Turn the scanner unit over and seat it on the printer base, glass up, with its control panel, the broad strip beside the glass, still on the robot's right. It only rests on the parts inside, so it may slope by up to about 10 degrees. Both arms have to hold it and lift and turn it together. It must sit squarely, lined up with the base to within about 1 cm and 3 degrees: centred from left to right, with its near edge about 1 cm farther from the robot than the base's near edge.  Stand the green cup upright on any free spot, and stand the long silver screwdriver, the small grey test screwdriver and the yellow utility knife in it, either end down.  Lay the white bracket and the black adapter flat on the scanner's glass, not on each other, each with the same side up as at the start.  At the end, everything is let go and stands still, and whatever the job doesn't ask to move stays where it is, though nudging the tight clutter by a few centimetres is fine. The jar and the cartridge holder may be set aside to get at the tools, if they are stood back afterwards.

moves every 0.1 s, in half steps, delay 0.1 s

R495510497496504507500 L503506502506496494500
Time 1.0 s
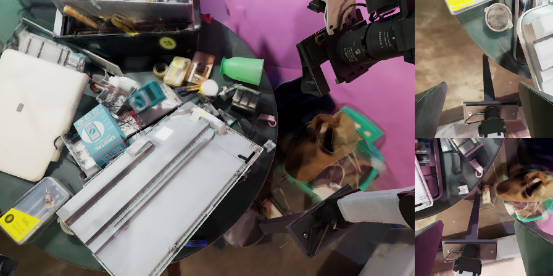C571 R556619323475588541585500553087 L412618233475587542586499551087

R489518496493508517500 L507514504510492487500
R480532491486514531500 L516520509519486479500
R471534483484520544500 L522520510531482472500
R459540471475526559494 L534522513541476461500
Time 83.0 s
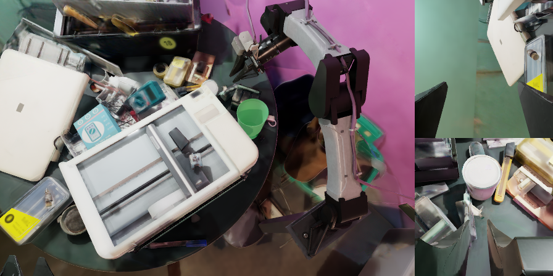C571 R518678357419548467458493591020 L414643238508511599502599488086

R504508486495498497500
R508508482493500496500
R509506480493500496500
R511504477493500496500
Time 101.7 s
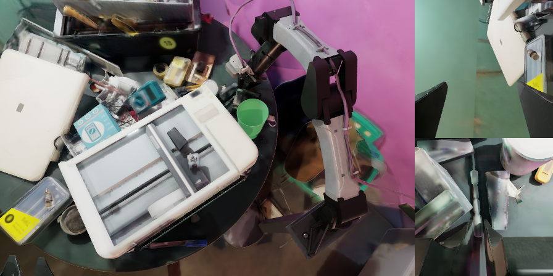C571 R526692353442570459442500582012 L414643238508511599502599488086

R507482495504500498500
R507472500507500500508
R507462495507498500508
R508464498507498500505
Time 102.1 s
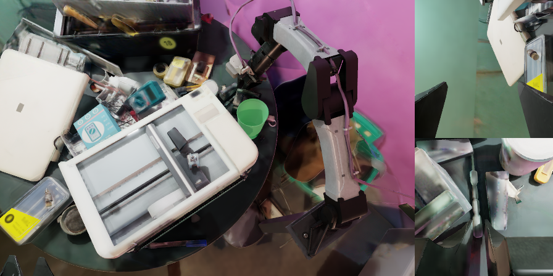C571 R526692353441570459442499582019 L414643238508511599502599488086

R507464500508500498500
R509464501508500498500
R508464502508500498500
R507464504508500498500
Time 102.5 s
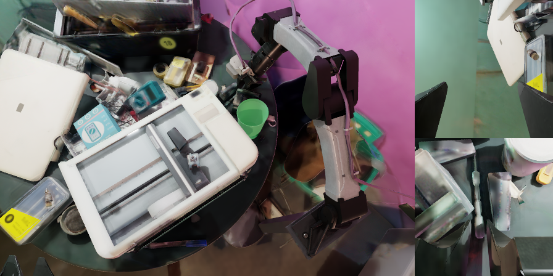C571 R526692352442570459442500581019 L414643238508511599502599488086

R507464504508500498500
R505464503507500500500
R501466505508500502500
R497468505506502506500
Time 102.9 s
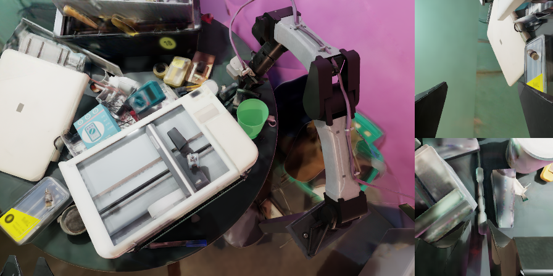C571 R528690352445573460441500581019 L414643238508511599502599488086

R495474504503502506500
R495486501
R495496501
R495498501
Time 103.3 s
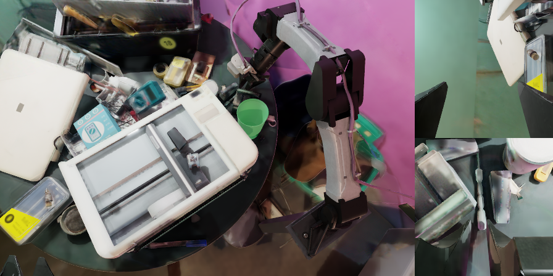C571 R528688353444573461441498581019 L414643238508511599502599488086

R496498502
R496498502
hold
hold
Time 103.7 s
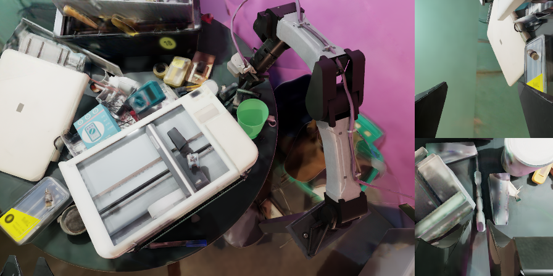C571 R527687353442572461442497581019 L414643238508511599502599488086

hold
hold
hold
R502514504497500498500
R505524507493500496500
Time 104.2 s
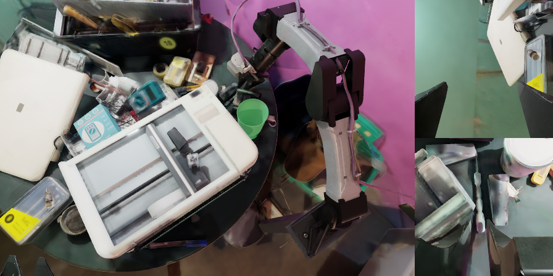C571 R527686353442572461442497581019 L414643238508511599502599488086

R505536507493500496500
R506552501492500498500
R506550497492500498500
R506540497495500497500
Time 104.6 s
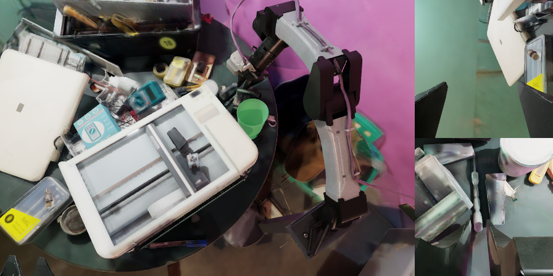C571 R527687354442572461442497581019 L414643238508511599502599488086

R507536495493500496500
R509536493492500498500
R507536495493500496500
R507536495493500496500
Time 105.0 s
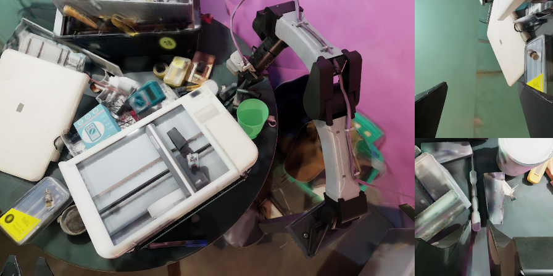C571 R527688354442572461442497581019 L414643238508511599502599488086

R506532494493500496500
R506522497
R505510499
R503504499
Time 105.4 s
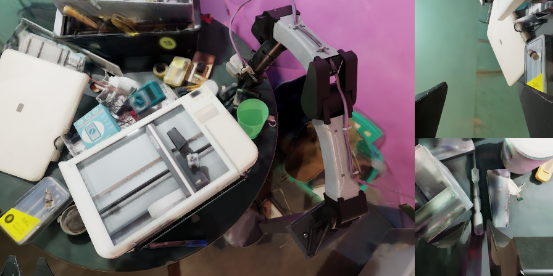C571 R527691353443571459442501581019 L414643238508511599502599488086

hold
hold
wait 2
R503502499500498500490
R503502499500498500490
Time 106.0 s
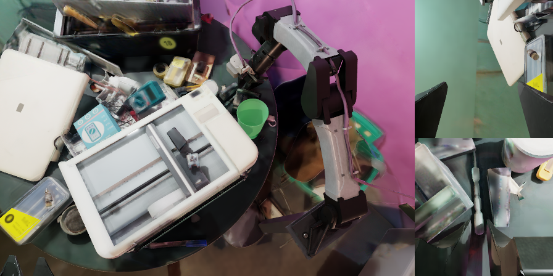C571 R527692353443571459442501581015 L414643238508511599502599488086

R501502498500500500495
hold
hold
hold
hold
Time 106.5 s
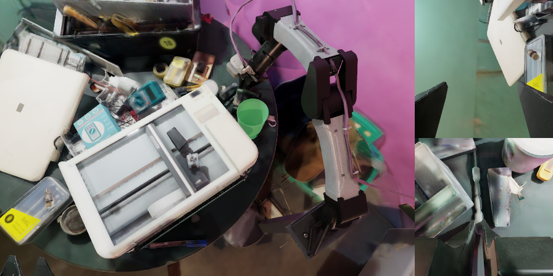C571 R527692353443571458442501581008 L414643238508511599502599488086

hold
hold
hold
R501500498499498497495
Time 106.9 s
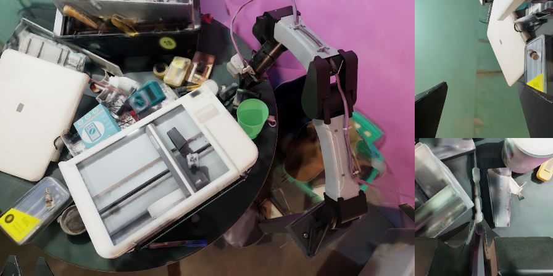C571 R527692353442570458442501581008 L414643238508511599502599488086

R503500499499498497495
R503500502502498497495
R503500502502498497495
R503502502501500498495
R502500504501500498504
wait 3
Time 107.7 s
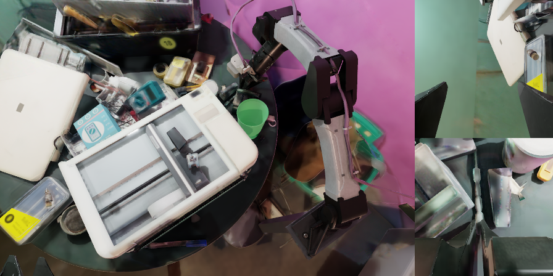C571 R527692353443570458442501581006 L414643238508511599502599488086

hold
hold
hold
hold
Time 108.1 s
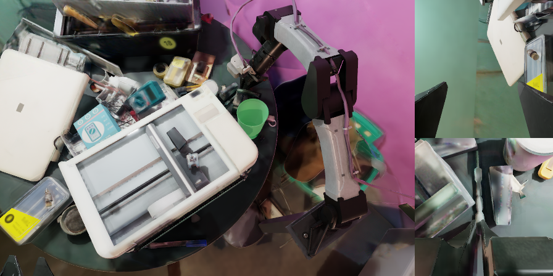C571 R528692353444571458442501581006 L414643238508511599502599488086

hold
R501492503
R502482504
R507472509
R509460512
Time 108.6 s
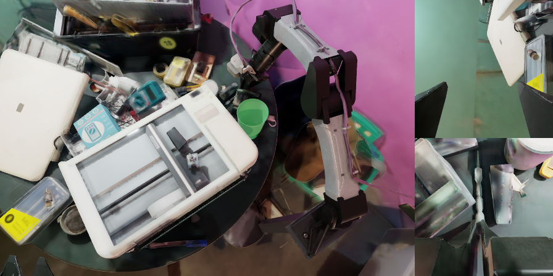C571 R529691353445572457441503581006 L414643238508511599502599488086

R510452518503502506500
R514450520509506508500
R506460513508504507500
R500462507507502509500
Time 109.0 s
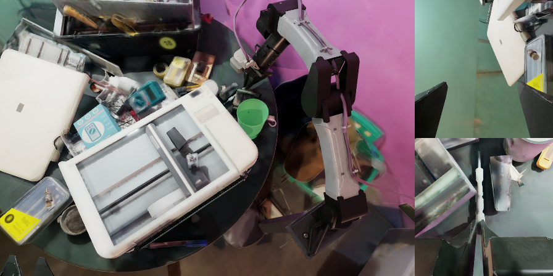C571 R532688355446573459442503582006 L414643238508511599502599488086

R493462505507502509500
R491462504507502509500
R491460504507502509500
R491460504507502509500
R491462504507502509500
R492464502505502507500
R492472502502502508500
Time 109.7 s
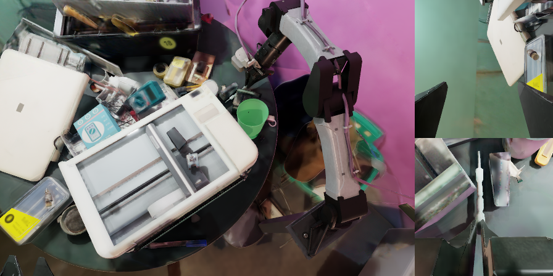C571 R531685356445573461442500582005 L414643238508511599502599488086

R496488500
hold
hold
hold
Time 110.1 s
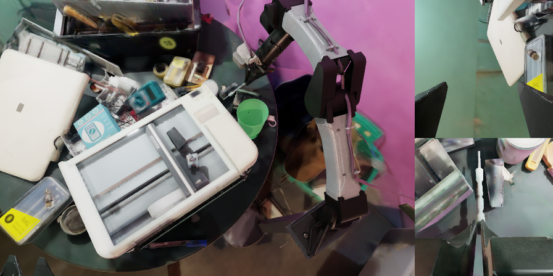C571 R531683356442572461443498582005 L414643238508511599502599488086

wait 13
R505498503495508497500
R509494505491518495500
R517488510483536490500
R523480516477550489500
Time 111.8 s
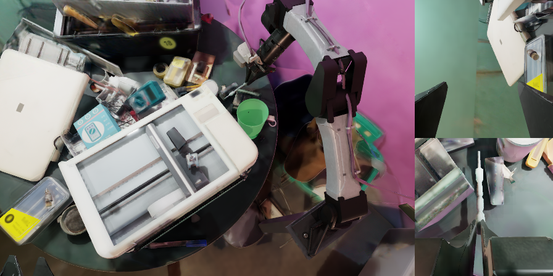C571 R533683357441572463451504587005 L414643238508511599502599488086

R527468518471566486500
R527454518466576483500
R525438505460582481500
R520426498458584480500
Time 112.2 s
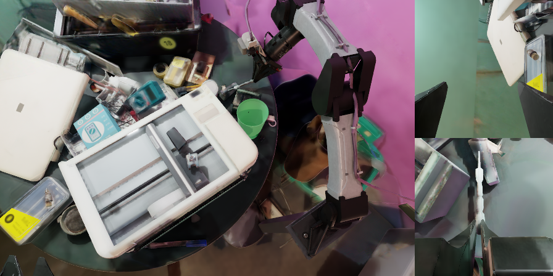C571 R538681360437572471480520596005 L414643238508511599502599488086

R513420486458582477500
R507418476456582476500
R500418465457578475500
R497418457456578472500
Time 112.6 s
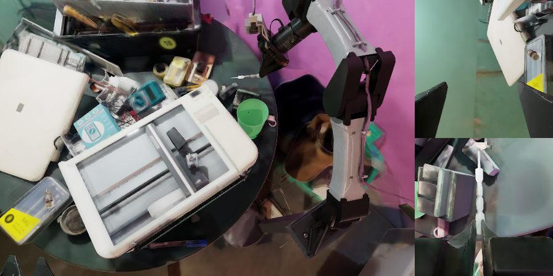C571 R539670357436574481519540590005 L414643238508511599502599488086

R489416447457576470500
R481416438456574468500
R468418423456572468500
R462420415456572468500
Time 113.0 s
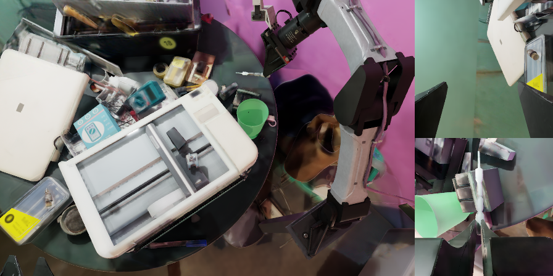C571 R537656348441580486557553563005 L414643238508511599502599488086

R463424409456572468500
R464426407458574469500
R466436408458574469500
R468442412460576470500
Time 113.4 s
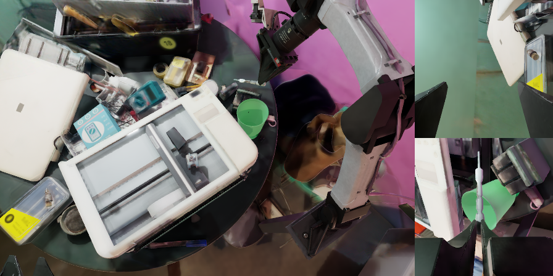C571 R531645333449585486580553528005 L414643238508511599502599488086

R472454421461578468500
R475460428463580469500
R478470438465582468500
R482476448467584469500
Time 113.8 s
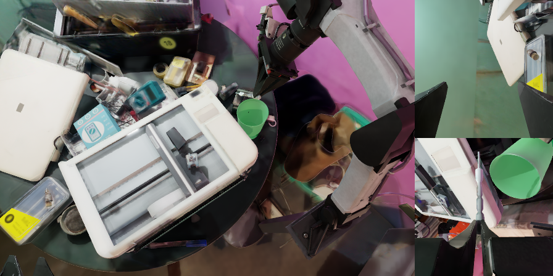C571 R527639322455588485589545492005 L414643238508511599502599488086

R488484461470586468500
R492490470473588468500
R496496484476584470500
R500500493480580470500
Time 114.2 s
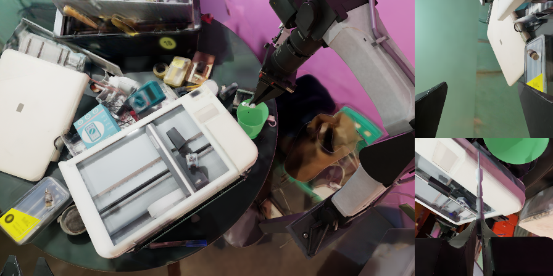C571 R525636316461591486583528452005 L414643238508511599502599488086

R503504499486566476500
R504504500492554479500
R504504500497536485500
R504502500502522489500
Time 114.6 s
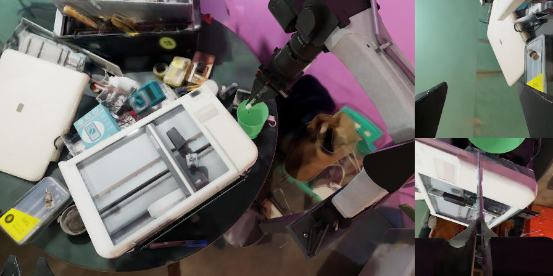C571 R524636317466593489568516429005 L414643238508511599502599488086

R505502499503512490500
R505502496504506493500
R504502498506504494500
R504502498506504494500
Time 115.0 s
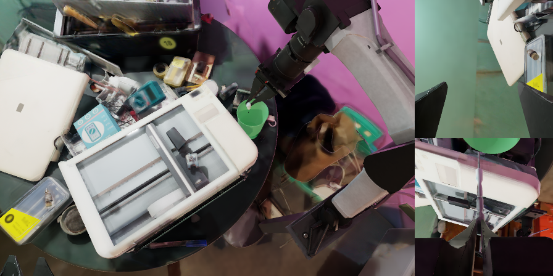C571 R525636317467594489565514426005 L414643238508511599502599488086

R504500498506502494500
hold
hold
hold
